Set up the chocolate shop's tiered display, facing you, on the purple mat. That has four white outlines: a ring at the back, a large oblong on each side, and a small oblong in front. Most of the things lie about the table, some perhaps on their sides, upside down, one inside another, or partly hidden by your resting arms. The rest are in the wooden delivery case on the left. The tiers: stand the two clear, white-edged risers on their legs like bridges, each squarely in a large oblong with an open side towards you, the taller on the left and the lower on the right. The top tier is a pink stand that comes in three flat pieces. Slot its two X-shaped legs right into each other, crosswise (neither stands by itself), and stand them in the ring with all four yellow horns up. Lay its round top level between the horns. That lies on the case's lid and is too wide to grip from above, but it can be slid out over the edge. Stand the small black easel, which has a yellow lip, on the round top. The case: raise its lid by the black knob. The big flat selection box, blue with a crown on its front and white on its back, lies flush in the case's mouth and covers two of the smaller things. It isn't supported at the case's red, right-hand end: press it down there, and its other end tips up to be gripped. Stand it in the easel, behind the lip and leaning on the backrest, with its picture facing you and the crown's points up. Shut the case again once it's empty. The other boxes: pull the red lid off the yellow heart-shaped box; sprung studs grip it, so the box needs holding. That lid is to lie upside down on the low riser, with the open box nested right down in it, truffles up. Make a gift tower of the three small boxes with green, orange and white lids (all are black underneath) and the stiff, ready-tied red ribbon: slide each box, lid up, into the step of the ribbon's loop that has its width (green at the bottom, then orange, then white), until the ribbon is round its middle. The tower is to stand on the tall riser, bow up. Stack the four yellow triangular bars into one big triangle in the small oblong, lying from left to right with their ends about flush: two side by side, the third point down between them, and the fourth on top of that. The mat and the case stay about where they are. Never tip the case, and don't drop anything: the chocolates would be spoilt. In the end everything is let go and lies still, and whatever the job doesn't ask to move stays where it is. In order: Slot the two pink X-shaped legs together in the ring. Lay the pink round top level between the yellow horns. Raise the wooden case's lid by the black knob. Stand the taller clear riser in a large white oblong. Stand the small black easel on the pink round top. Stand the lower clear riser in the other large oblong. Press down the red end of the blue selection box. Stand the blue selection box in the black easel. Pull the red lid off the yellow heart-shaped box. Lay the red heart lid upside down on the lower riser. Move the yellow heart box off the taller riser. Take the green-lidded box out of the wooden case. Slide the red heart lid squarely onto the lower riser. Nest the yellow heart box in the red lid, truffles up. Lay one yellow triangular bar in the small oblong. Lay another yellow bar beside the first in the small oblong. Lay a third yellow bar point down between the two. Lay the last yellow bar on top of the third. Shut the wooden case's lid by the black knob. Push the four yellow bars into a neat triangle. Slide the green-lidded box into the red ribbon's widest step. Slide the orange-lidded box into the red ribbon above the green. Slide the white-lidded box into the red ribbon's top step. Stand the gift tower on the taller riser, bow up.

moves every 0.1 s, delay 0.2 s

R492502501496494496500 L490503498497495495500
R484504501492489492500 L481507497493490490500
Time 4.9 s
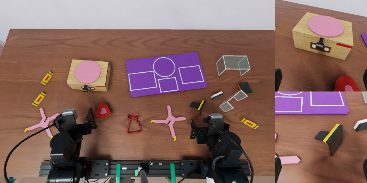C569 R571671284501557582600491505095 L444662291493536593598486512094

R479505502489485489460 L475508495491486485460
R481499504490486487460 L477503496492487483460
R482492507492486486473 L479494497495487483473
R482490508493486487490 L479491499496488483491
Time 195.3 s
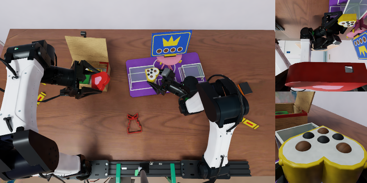C569 R519677337417512555555494583072 L469631310583556508490501600068

hold
hold
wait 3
R500501499500500500516 L503502500506505502490
R500501499500500500515 L506504500513509504490
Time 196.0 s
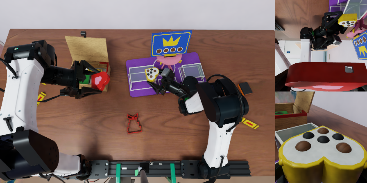C569 R518677338418511555555494583072 L469631310583556508490501600068

R500501499500500500513 L509506498519513506490
L511507497521515506490
R502498499 L513507496521517506490
R503498497 L513507497522517506490
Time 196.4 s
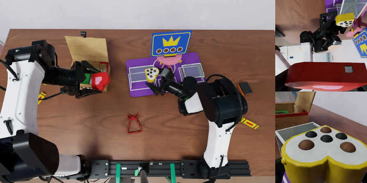C569 R518678337417512555555494584085 L469632310581558510496488599068

R506497494 L512508498522518506490
R510497492 L512507497522518506490
R513497490 L512507498523518506490
R515494491 L513507498523518507490
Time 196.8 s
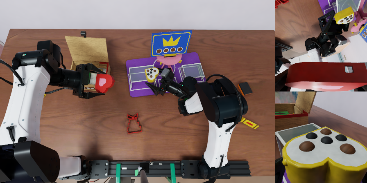C569 R518677337417511555555493584085 L472634309579560511512467593068

R520491489 L513506497523518507490
R523487486 L513506497523518507490
R527484483 L512506497523518506490
R529482480 L512506498522518506490
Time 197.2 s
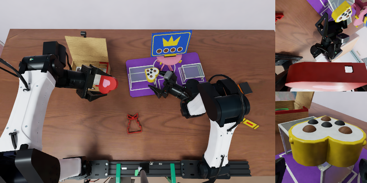C569 R522679334418513556556496583085 L475636309577562513529447580068

R522484483503498500500 L512506498522518507490
R514486486503497500500 L513505498523519507490
R502477480498493502500 L512504497522518507490
R496468473493489504500 L512504498522518506490
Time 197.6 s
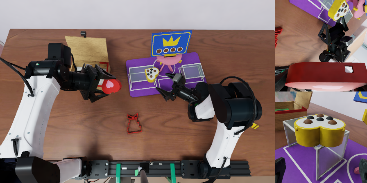C569 R530677330419513557557496582085 L478638309576564516544433560068

R495466476495489505500 L509504498517514505490
R494463474494488506507 L510504498516514505490
R494468469488487507507 L511504498518514506490
R495470472491488506500 L510503498515513505490
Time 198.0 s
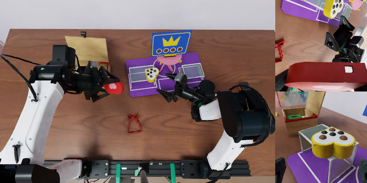C569 R529669325414513548549502587087 L480639308575564518554426539068

R495466471492487507500 L510502497516513505490
R494468468488486507500 L510502499518514505490
R495470473491488507500 L510502498515512505490
R494465472492488507500 L510502498516513505490
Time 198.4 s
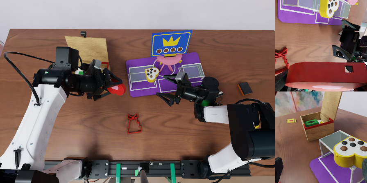C569 R526661318408513536538516591092 L482640308574564520561423521068

R492466470488486507500 L511503498517514505490
R494468474491488506500 L510503498515513505490
R492464473492487507500 L510502498516513505490
R490462471490485508500 L511502499518514506490
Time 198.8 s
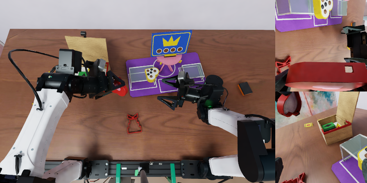C569 R525652311404511525527529592092 L484641308573564523565424502068

R491466475491487507500 L510501498515512505490
R492465473489486506500 L510501497516513505490
R491463471486485506500 L511502498518514506490
R493466475489487506500 L510501498516512505490
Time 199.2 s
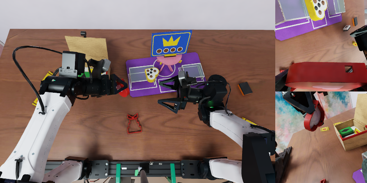C569 R522644304401506512513539591092 L486641308573563525568428484068

R496480482487491503500 L511501497517513505490
R500496489483495500500 L512501497519514506490
R500501494488498499500 L514501497522516507490
R500501495493499500500 L513501497523517508490
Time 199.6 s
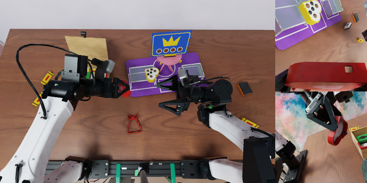C569 R520634298400500501501542591092 L488642308573562528568435465068

R500498495 L513501497524516508490
R501499495 L513500497524516508490
R501503496497499499500 L513500496524516508490
R501503497 L513500496524516508490
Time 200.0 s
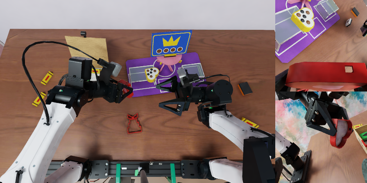C569 R520634298400500500500547588092 L491642307574559532565450442068

R501499497503500500500 L513500495524516508490
R501497498505500500500 L513499495524516508490
L513499495525515508490
L513499495525515509490
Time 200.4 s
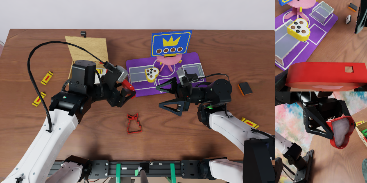C569 R520634297400500499499550586092 L494641307575556535557470424068

L513499494524515509490
L513498495525514509490
L513498495525514508490
L513498494525514508490
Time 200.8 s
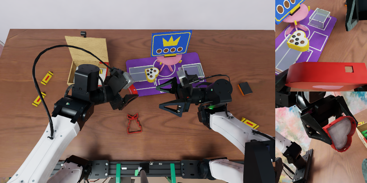C569 R520634297400501499499548588092 L497640306577551538547495412068

L513498493525513508490
L513497493525513509490
L512497493525512509490
L512497493526512508490
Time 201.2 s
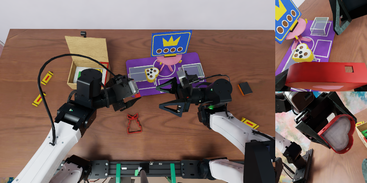C569 R520634297400501499499549587092 L500639304579546541536521409068

L512497492526511508490
L512497491526511508490
L511496491526511508490
L511497491526510509490
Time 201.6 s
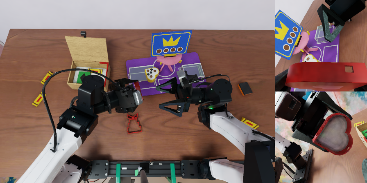C569 R520634297400501499499549587092 L503637303581539544524546415068

L511497492524509508490
L510497492522508507490
L508498494519506506490
L507498493517506506490
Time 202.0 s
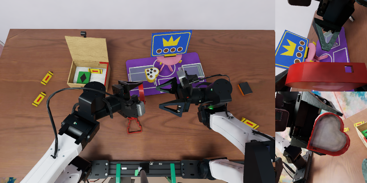C569 R520634297400501499499549587092 L506635300583532545513568428068

L508498493517506506490
L508497493517506505490
L507499495513504504490
L505502497508503504490
